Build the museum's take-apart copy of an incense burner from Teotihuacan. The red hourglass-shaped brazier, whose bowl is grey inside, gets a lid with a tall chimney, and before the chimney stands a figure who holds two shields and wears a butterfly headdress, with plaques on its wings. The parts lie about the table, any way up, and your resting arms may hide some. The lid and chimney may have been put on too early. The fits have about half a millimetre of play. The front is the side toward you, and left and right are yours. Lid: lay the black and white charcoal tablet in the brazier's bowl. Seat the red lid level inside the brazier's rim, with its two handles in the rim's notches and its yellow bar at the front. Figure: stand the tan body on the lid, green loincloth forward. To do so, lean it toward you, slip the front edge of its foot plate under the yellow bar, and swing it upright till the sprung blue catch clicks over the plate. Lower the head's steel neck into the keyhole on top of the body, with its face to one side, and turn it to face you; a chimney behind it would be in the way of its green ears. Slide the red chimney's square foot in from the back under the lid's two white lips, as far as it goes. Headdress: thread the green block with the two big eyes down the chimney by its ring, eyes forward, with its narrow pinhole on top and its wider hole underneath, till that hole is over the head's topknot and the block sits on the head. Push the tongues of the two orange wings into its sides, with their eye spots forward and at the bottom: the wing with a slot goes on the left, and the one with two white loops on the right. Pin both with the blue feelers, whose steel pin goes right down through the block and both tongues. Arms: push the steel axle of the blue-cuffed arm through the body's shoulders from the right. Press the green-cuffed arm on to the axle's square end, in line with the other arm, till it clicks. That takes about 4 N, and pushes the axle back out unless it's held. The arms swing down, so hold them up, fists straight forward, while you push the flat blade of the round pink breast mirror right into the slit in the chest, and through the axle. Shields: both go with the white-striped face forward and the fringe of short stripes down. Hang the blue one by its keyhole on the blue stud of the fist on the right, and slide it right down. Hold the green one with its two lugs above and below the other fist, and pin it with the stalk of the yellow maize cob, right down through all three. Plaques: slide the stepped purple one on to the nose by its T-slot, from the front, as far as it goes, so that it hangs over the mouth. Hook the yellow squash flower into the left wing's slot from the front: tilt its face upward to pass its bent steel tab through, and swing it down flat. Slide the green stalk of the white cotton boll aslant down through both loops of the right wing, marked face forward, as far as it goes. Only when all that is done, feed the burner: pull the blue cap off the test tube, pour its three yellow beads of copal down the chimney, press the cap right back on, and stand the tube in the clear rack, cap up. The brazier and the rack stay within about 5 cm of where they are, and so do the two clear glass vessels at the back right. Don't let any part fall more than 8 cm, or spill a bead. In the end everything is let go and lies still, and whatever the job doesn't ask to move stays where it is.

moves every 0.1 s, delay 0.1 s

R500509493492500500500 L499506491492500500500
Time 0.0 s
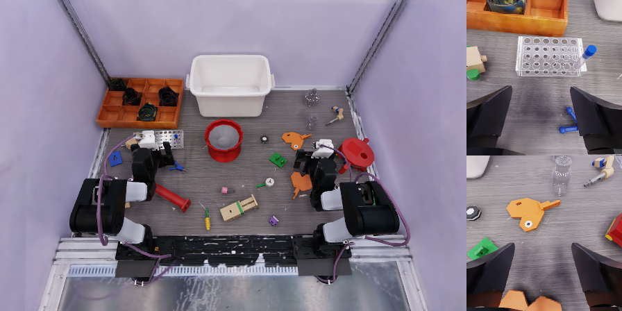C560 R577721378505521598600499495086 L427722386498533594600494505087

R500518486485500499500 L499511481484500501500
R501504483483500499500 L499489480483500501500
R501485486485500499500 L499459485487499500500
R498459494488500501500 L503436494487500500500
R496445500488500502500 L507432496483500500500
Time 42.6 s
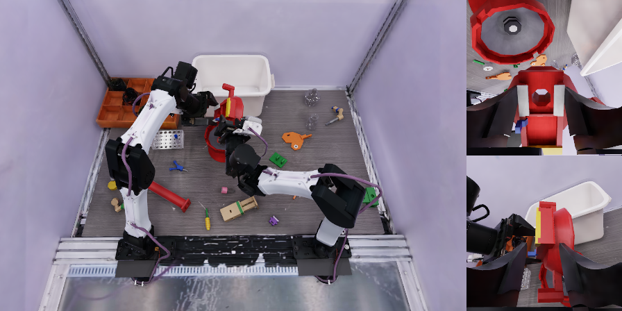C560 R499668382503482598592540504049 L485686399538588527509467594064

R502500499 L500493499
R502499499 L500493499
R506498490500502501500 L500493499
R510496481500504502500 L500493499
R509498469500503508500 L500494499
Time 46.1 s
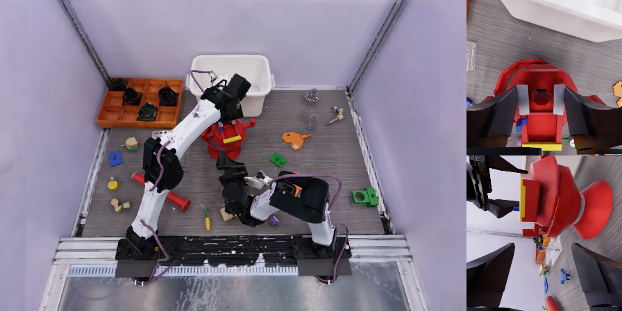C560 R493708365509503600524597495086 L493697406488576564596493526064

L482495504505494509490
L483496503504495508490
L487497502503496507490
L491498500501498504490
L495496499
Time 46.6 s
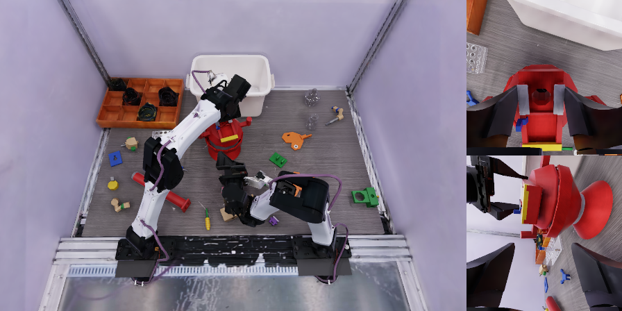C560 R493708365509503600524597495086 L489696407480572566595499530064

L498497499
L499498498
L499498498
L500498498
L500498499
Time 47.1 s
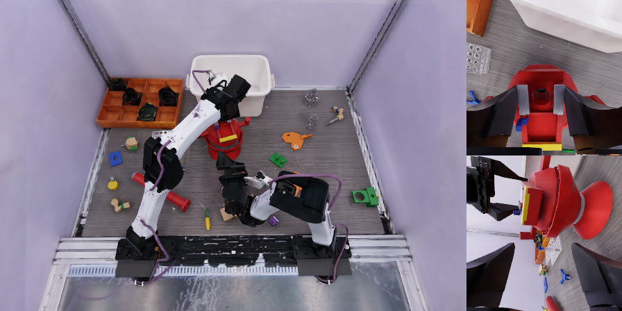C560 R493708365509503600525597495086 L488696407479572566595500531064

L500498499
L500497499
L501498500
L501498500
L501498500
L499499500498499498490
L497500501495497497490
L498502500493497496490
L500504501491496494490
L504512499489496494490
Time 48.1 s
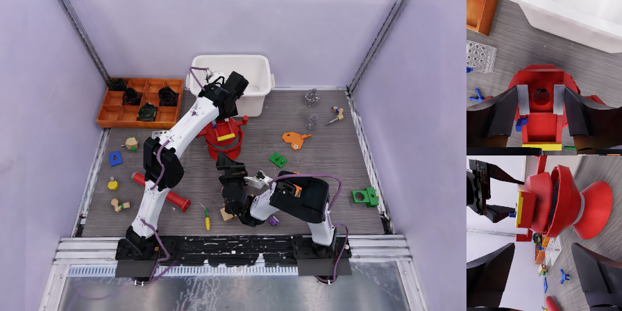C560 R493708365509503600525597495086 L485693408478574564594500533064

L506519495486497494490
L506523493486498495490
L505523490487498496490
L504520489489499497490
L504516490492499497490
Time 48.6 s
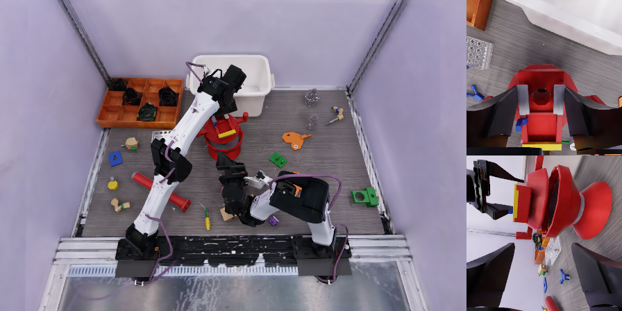C560 R493708365509503600525597495086 L485695409479580557593500536064

L505513492494499497490
L506512493495499497490
L506510494495499497490
L506509494496500497490
L505508495496500498490
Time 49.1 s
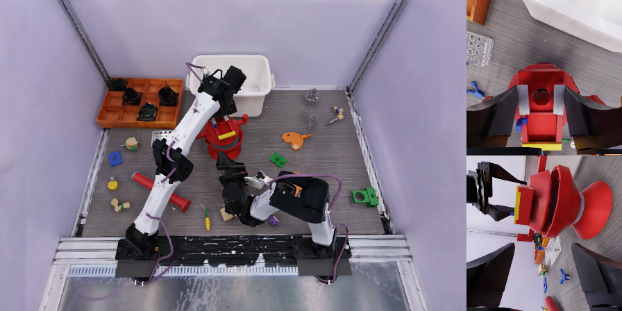C560 R493708365509503600525597495086 L486697408479581554593500537064

L504508497497500498490
L503507498
L502506499
L501506499
L500505500
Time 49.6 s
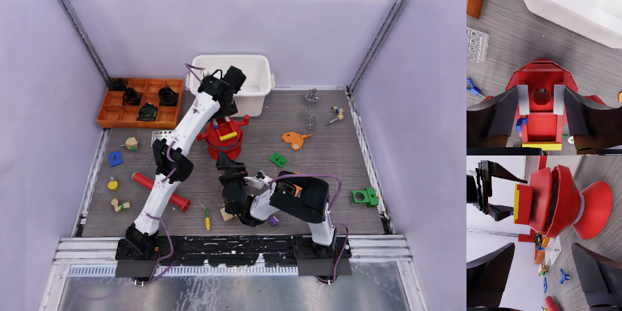C560 R493708365509503600525597495086 L487697407481583553593498537064

L500505500
L500502501
hold
hold
hold
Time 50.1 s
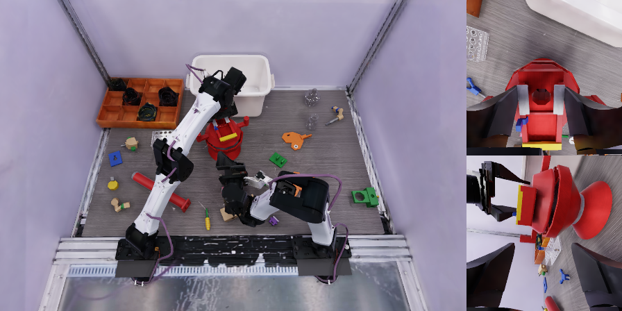C560 R493708365509503600525597495086 L486699406480583551593500537064

L501498501
L501497501
L500497501
L499496500
L499496500
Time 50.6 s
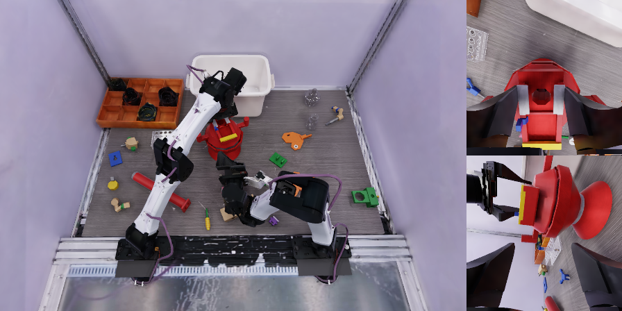C560 R493708365509503600525597495086 L487700407480583551593499537064

L500496500
L500496500
L499495500
L499495500
L499495500
L501496498
L503497497
L502497497
L500497498
L500497499
L500497499
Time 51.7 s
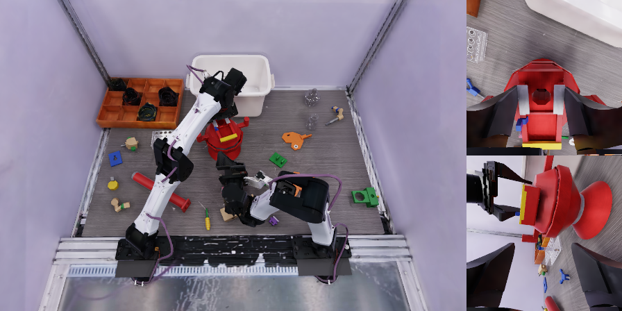C560 R493708365509503600525597495086 L487700407480583551593499537064

L500497499
L499497499
L500497499
L500498499
L500497499
L500498499
L500498499
L500498499
L500498499
L500498499
L500498499
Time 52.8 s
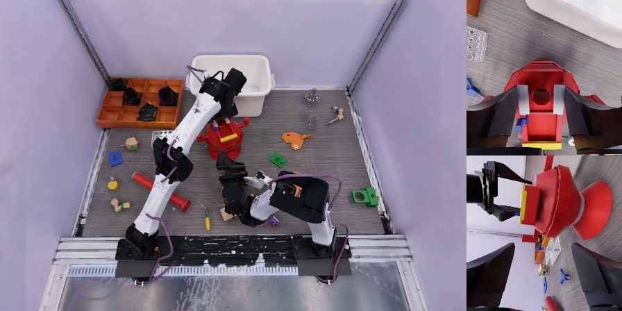C560 R493708365509503600525597495086 L487700407480583552593499537064

L499498499499501500490
L497499500498501500490
L498499500497502499490
L498501501496502499490
L500509502496502500490
L501520502494503501490
L502528502492503503490
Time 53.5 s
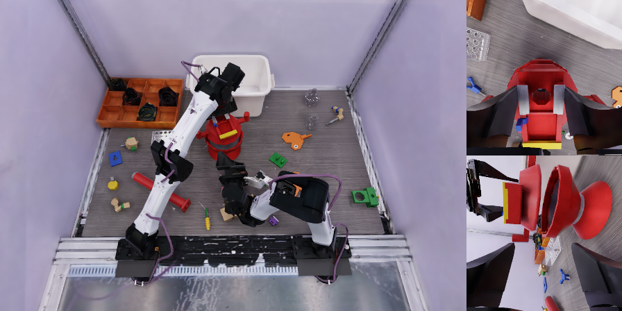C560 R493708365509503600525597495086 L486692406483582555593494537064

L501530503492502503490
L503526503494502502490
L501518503496501501490
L500507502
L499499502
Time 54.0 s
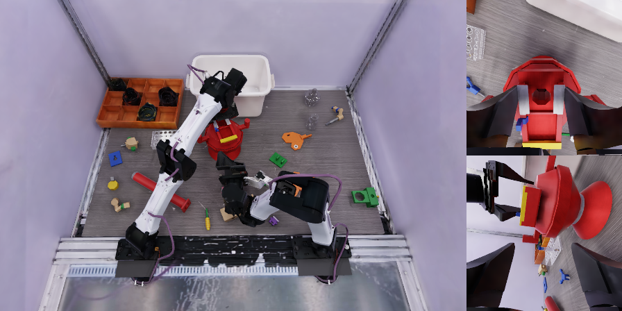C560 R493708365509503600525597495086 L487702406481585548594501535064

L499495501
L499496501
L498497501
L498497501
L498497501
L499497501
L499497501
L498497501
L499497501
L499497501
L499497501
L499497501
L499497501
L501500500
L502502499
L502503499
L502506498501500501490
L502504498
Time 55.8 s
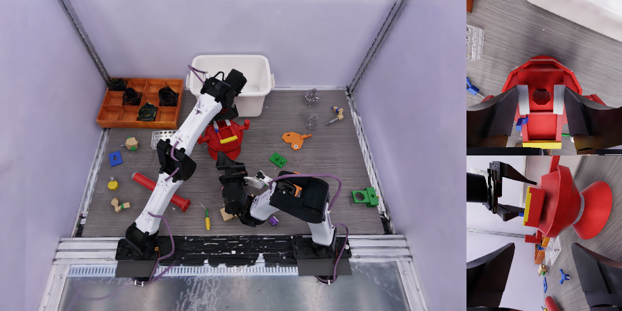C560 R493708365509503600525597495086 L487704406481586547594502535064

L502499498503500500490
L502501498
L502501499
L503501499
L503501499
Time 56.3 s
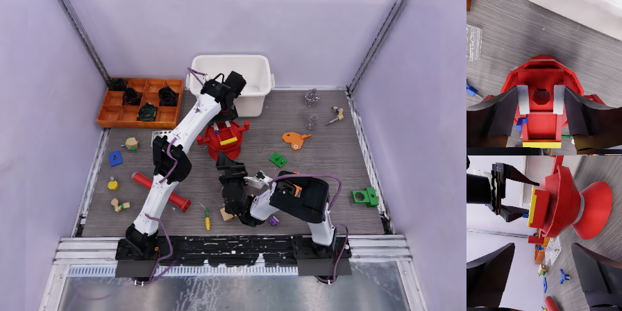C560 R493708365509503600525597495086 L487704406482586548594500535064

L503501498
L502501499
L502501499
hold
hold
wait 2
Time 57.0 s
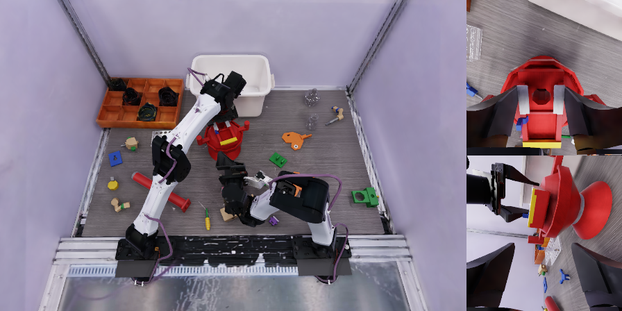C560 R493708365509503600525597495086 L487704406482585549594500535064

hold
hold
hold
hold
hold
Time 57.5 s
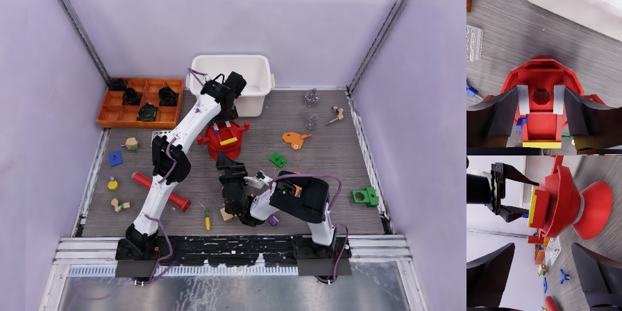C560 R493708365509503600525597495086 L487704406481585549594500535064

hold
R507507493495496485500 L500500500
R513514487491493470500 L500498499500500501490
R526511484485483455500 L500498499500500501523
R537505484482475446500 L500498499500500500523
R551494499479473447500 L500499498499501500520
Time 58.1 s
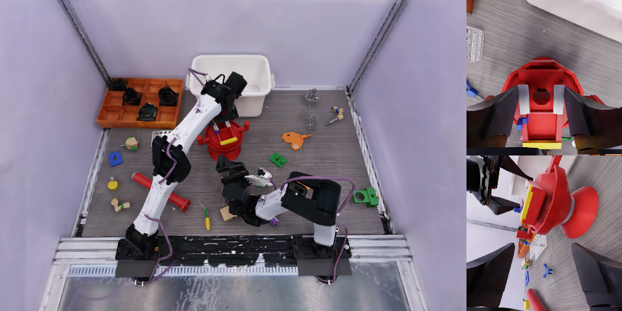C560 R498708362500511599552585490086 L487703407480583552593500536084

R560490512478474449500 L502503493496502499500
R568495510477475453500 L502506494497502501500
R568495500477473457500 L503507496500501502500
R564489481478472465500 L502507495501501503500
R563485468480471471500 L502505493501502504500
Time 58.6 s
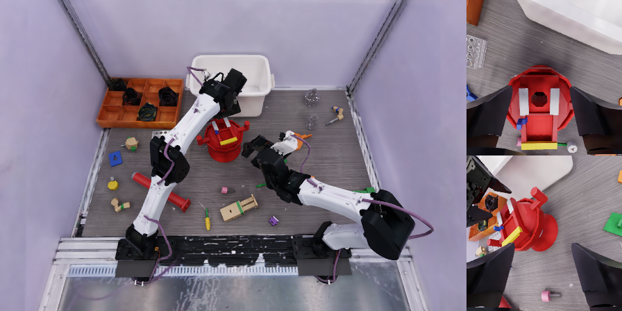C560 R527695370492535593585551489086 L487700409479579558593498537086

R557479461485476479500 L503501494502502503500
R552475459491481485500 L502501496503502503500
R536476467496487491500 L501501496505501505500
R525477476500491495500 L500499496506500506500
R510486486501494498500 L504496492507503506500
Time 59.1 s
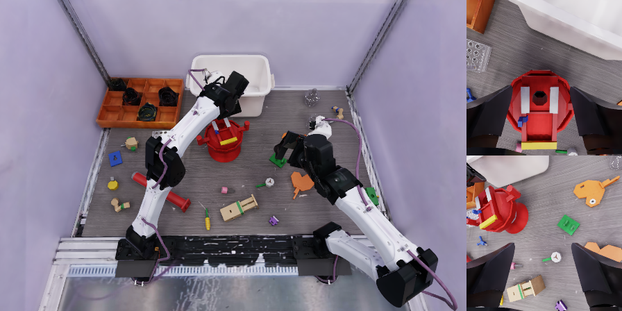C560 R549684360485545588593536497086 L486695409476571566593497538086

R502492493501495499500 L506495488506506506500
R497494497501496499500 L510497481501516506494
R497492499502497500500 L514497477497525505494
R498491501503498500500 L516502464492535505500
R497489502504498501500 L520507450489542504500
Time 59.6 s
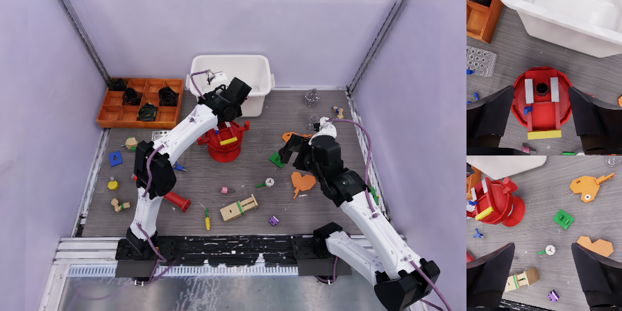C560 R550684357483548586594534499086 L487688403482564575597499524080

R498489503504499501500 L527517434487547504500
R498491502504499501500 L534523424487549503500
R499492502503500501500 L537531420488550503500
R499494502503500501500 L537537418488550504500
R499495502 L532541418490550503500
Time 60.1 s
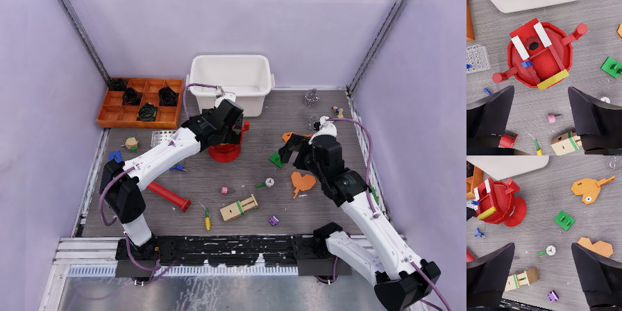C560 R550683358482547587594534501086 L493690375516570570597503475080

R499497502 L528541418491549503500
R499498501 L521542416492549502500
L517541416493549501500
L510543417494549501500
L506545416495549501500
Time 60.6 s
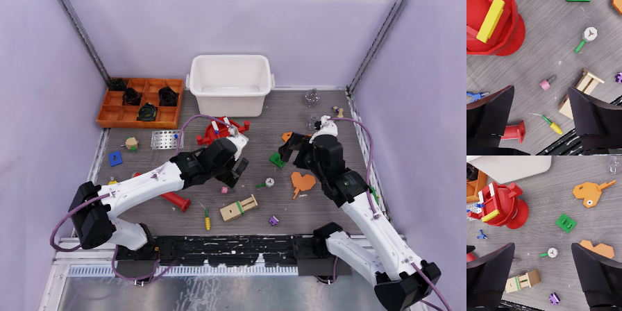C560 R550681358482545587594535502086 L496701345546572552572505430080

L505546427496542500500
L505545438497536498500
L507545459495525501500
L508545474493517505500
L510533485492511505500
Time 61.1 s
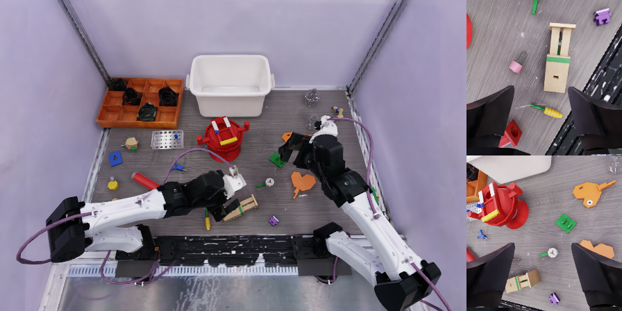C560 R550681358482545587594535502086 L494713327560571535545506411080

L508528487492509505500
L503524485492509505500
L502521485492509505500
L501523484492509505500
L500523484492508506500
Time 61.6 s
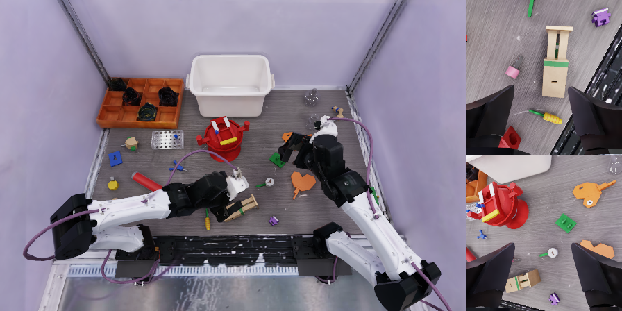C560 R550681358482545587594535502086 L496715327561571534543506410080

L499521485492507505500
L499515488494506504500
L500507491496504502500
L500503494498502501500
L499501497
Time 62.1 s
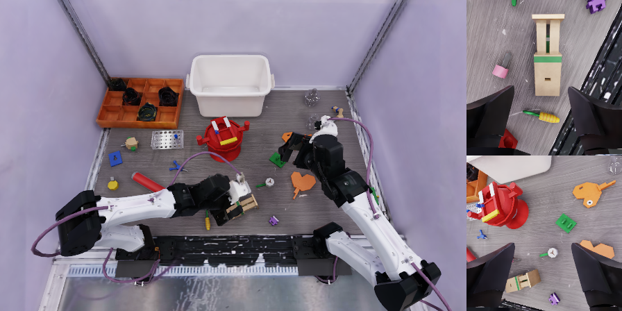C560 R550681358482545587594535502086 L496720324560576526538502407080

L498501498
L498501500
L498501500
hold
hold
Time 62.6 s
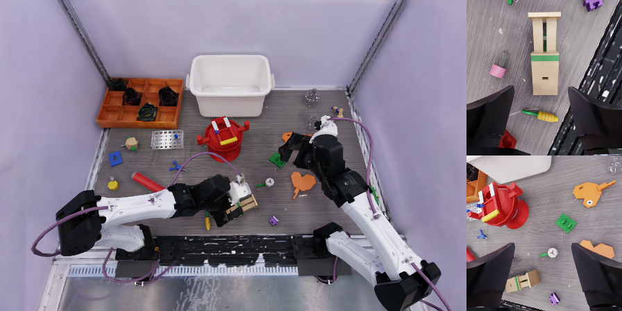C560 R550681358482545587594535502086 L496720323560576525537502407080

hold
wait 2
L506505501500500499490
L512511501500500499490
L512511501500500498493
L514511502
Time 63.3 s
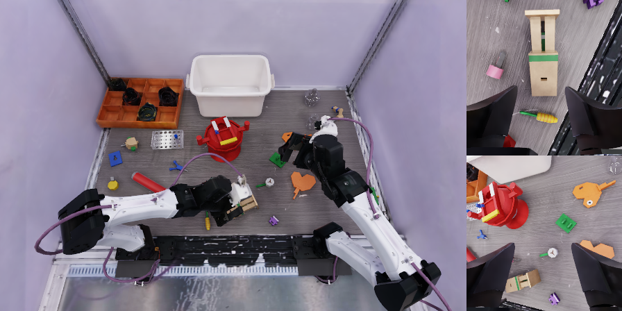C560 R550681358482545587594535502086 L497723323558578524536502407071

L515507505501498496500
L518505506502498495500
L515503506501498496500
L514501506502498495500
L513500507502498495500
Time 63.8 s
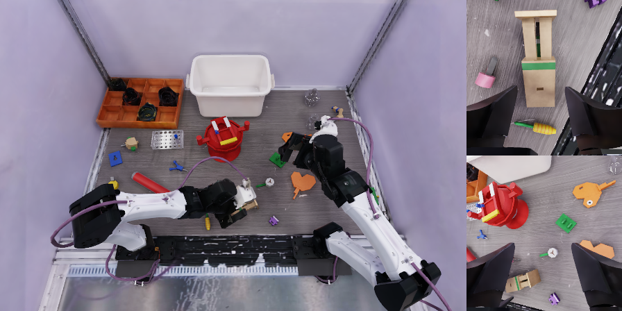C560 R550681358482545587594535502086 L500728323558578523536501407071

L513501507502499496500
L511502506501499497500
L511502506501499497500
L512501506501499496500
L512498506502499496500
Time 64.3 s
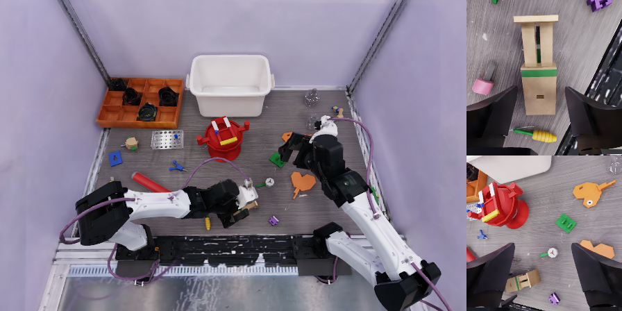C560 R550681358482545587594535502086 L501731323558578524536501407071

L510496505502499496500
L509494505502499496500
L508494505501499496500
L508494505501499496500
L508494504501499496500
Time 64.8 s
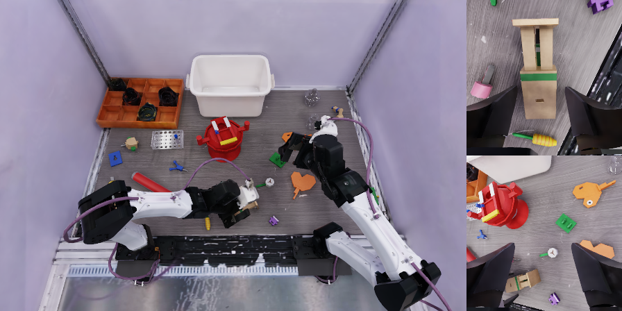C560 R550681358482545587594535502086 L502731324558578524536501407071

L507495504501499496500
L505496503501499497500
L503497503
L501498502
hold
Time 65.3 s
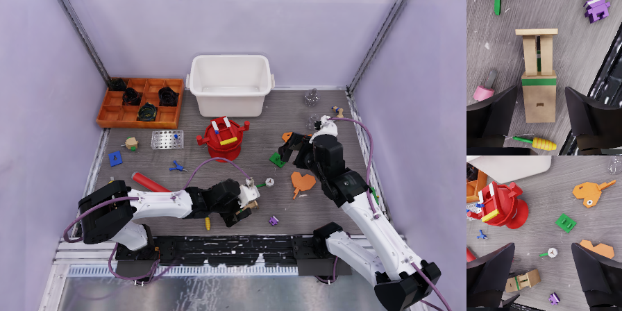C560 R550681358482545587594535502086 L504730324561575525537501407071

hold
hold
L500500500500500500460
L500500500500500500460
L500500500500500500471
L500500500500500500485
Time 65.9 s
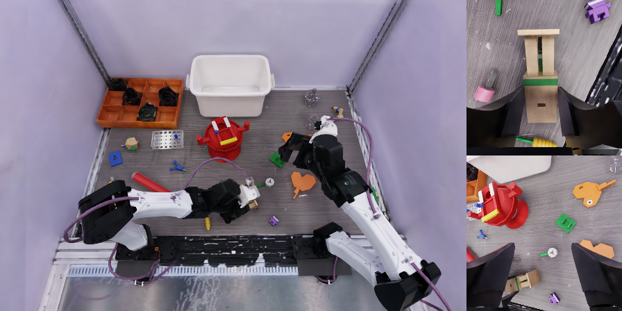C560 R550682358482545587594535502086 L504730325561575525537501407046

L500500500500500500485
L500500499500500500485
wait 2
L500492500
L500485500
L500474500
L500464500
L501459501
L504457502501500497490
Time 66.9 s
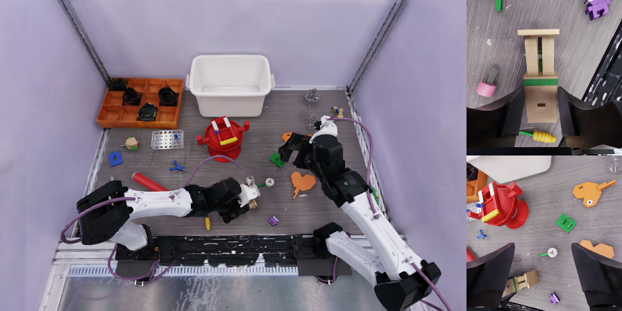C560 R550682358482545587594535502086 L503725324558578524537501407047

L503468501501500497490
L502478501
L501485500
L502486501501500497490
L505484502502500496490
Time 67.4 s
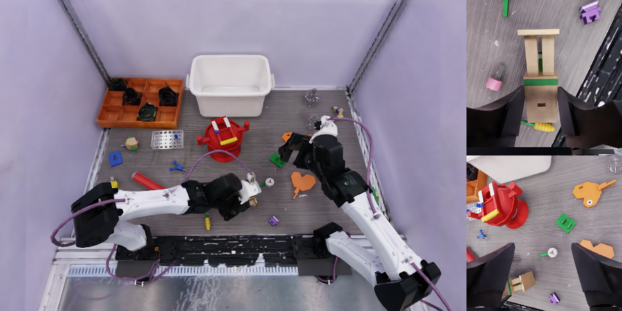C560 R550682358482545587594535502086 L502722324557579524537501407047

L506483502502501495490
L506484502502501495490
L506486502502500496490
L504493501
L502499501
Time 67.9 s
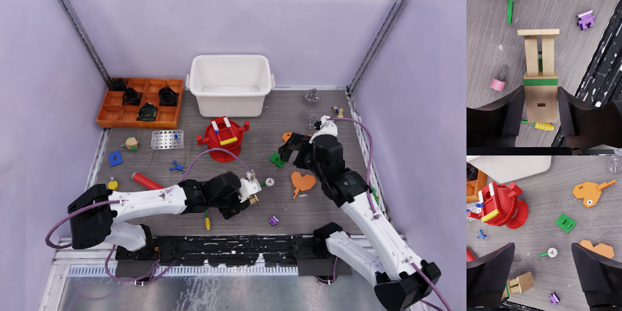C560 R550682358482545587594535502086 L504717325561575525538501407047

L500502500
L499503499
L499503499
L499502500
L499502500
L499502500
L500502500
L500502500
L500502500
L497502494488496501490
L495502488476491501490
L498490493463482500490
L502480500455476498490
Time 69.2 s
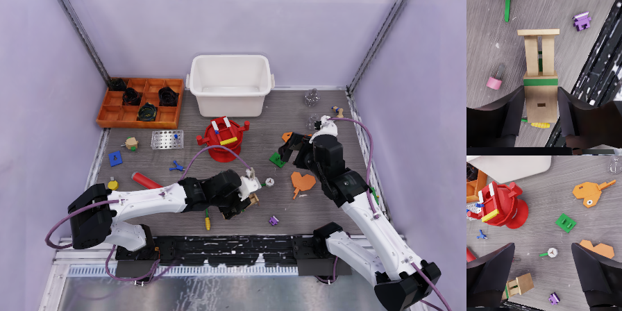C560 R550682358482545587594535502086 L504716324559579519544489411047

L505468508450471496490
L504461509448469495490
L501457508445469495490
L498454507443470494490
L495449509442470493490
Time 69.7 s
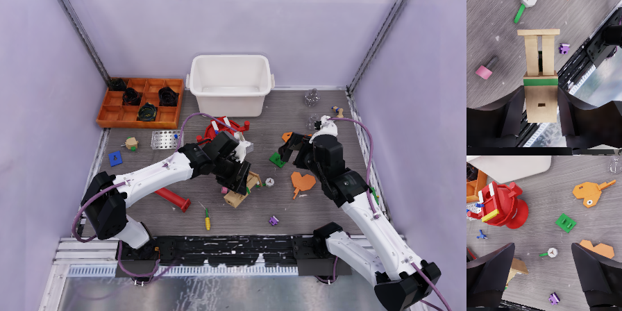C560 R550682358482545587594535502086 L507699336562578503570447452047

L493446511441470492490
L491445516447473490490
L490446520452475489490
R505501497505500492494 L491458517464482490490
R509501493509501483494 L493469513473488492490
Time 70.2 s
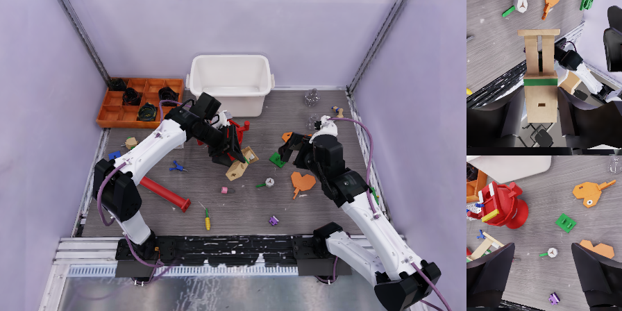C560 R550682358482545587594535501085 L504680352572569493569429511047

R499492486521494476495 L497482500480495494490
R488478483532487472500 L500490492485499495490
R475470492539483470500 L501495488487501496490
R468465505541485469500 L501496489489502496490
R462464513542489468500 L501496489490502497490
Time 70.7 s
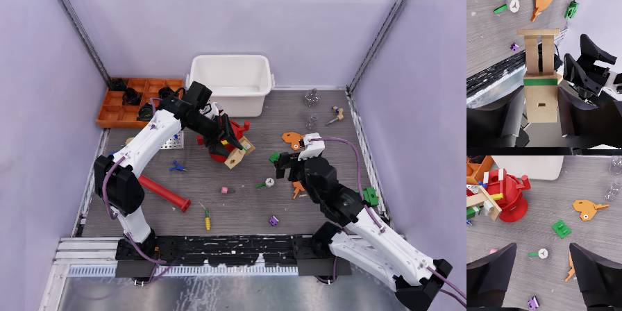C560 R544681351474527593597506525081 L503676355574567493566428521047

R457467514541493467500 L501497489491503497490
R457470504540495468500 L501497491492502497490
R458468495540497470500 L501496494495502497490
R463478482535496473500 L501496496497501497490
R468489474530496476500 L501497498
